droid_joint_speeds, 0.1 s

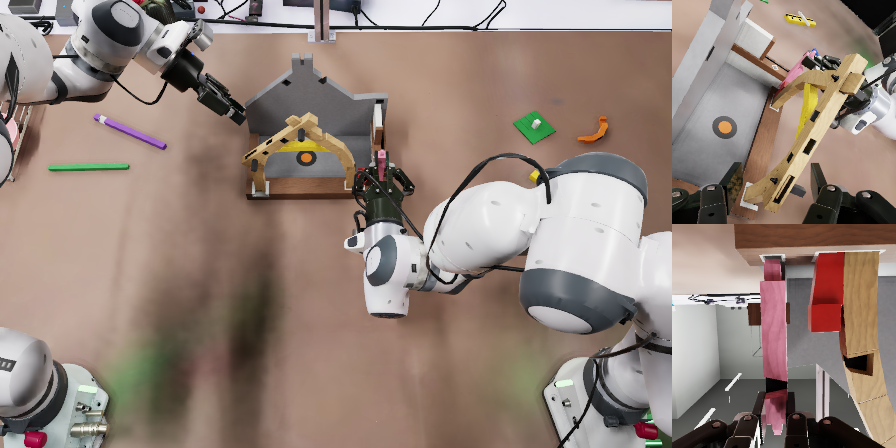R joints 75 34 -12 -129 -111 102 -15, 472 -119 148, 100 -1 1, 1 100 -1, 18. L joints -11 23 -7 -105 -53 111 77, 533 179 225, -29 -73 -62, -81 -16 56, 59. Camera -188 0 1147, 45 -2 -89, -1 -100 1

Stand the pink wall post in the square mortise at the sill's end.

[-0.01, -0.04, 0.03, -0.02, 0.03, 0.00, -0.02, 1.00, 0.00, 0.00, 0.00, 0.00, 0.00, 0.00, 0.00, 0.32]
